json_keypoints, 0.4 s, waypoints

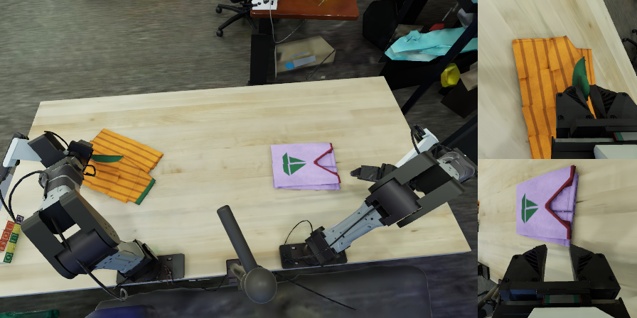R 213 -420 90, 50 55 -67, 1 -77 -64, 39. L 366 465 117, 68 27 -68, 69 -53 49, 11. Camera -112 -20 851, 48 -3 -87, -8 -100 -1
{"right": {"points": [152.8, -486.9, 169.7, 212.7, -397.8, 108.6, 213.1, -443.1, 71.1]}, "left": {"points": [284.2, 433.4, 198.4, 377.2, 457.0, 124.6, 355.5, 473.7, 109.3]}}

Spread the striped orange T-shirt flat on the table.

{"right": {"points": [152.9, -486.9, 169.7, 212.8, -397.4, 108.9, 213.2, -443.3, 71.0]}, "left": {"points": [248.6, 435.3, 285.0, 354.6, 445.3, 228.8, 344.4, 455.5, 214.9]}}
